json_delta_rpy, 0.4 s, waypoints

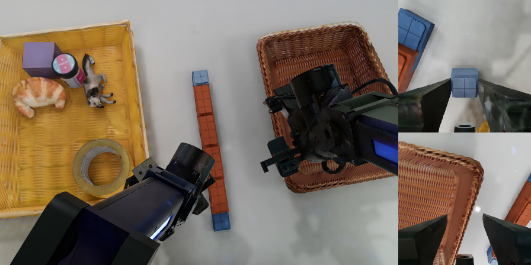R 312 -226 123, 11 1 -99, -15 99 -1, 47. L 267 4 24, -3 -1 -100, -39 92 1, 31. Camera 210 -22 802, 25 -6 -97, -24 -97 0

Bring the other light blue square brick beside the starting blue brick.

{"right": {"position": {"x": 0.6, "y": 0.6, "z": 0.7}, "rotation": {"roll": 0.0, "pitch": -0.2, "yaw": -0.5}}, "left": {"position": {"x": 2.4, "y": 1.5, "z": -8.0}, "rotation": {"roll": 0.2, "pitch": -0.2, "yaw": -0.3}, "grip": 0.00}}
